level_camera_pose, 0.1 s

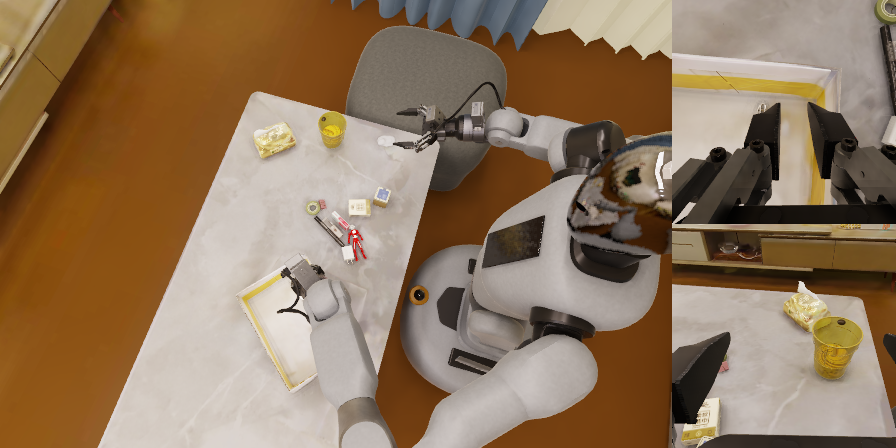R 179 1096 652, -95 28 15, 15 1 99, 98. L -91 1200 259, -27 86 43, 79 -5 61, 21. Camera 1360, 1 95 31, 100 -1 0
R545774413405528515515501599098 L477800315473586543579495561021

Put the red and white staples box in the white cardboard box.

L483798322472586543579495561027
